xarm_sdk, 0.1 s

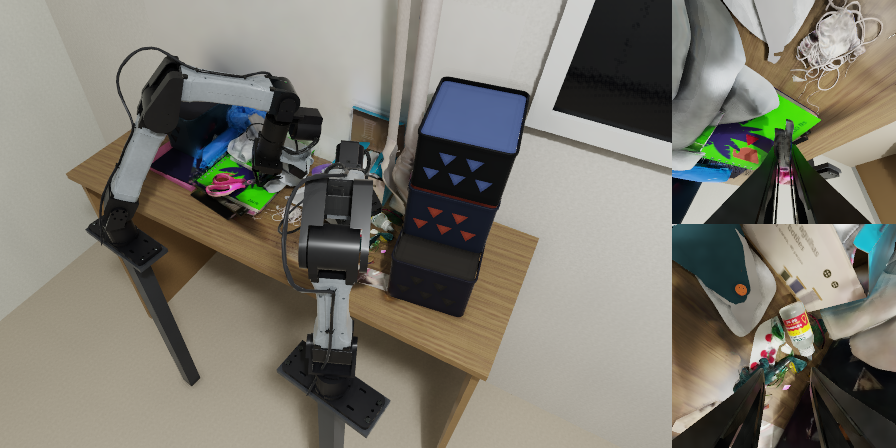R 340 -145 85, 53 9 -84, 74 -54 41, 44. L 291 125 86, -18 25 -95, -73 -68 -4, 14. Camera -321 -546 869, 56 40 -73, 59 -81 1
right.set_servo_cartesian([339.5, -145.4, 85.0, 154.0, -20.8, 63.7])
right.set_gripper_position(385)
left.set_servo_cartesian([291.1, 124.5, 85.7, -177.7, 17.7, -46.5])
left.set_gripper_position(119)

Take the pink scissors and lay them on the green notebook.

right.set_servo_cartesian([378.7, -133.8, 75.0, 158.3, -12.2, 82.4])
right.set_gripper_position(379)
left.set_servo_cartesian([292.3, 151.0, 64.1, -179.3, 24.4, -75.8])
left.set_gripper_position(0)
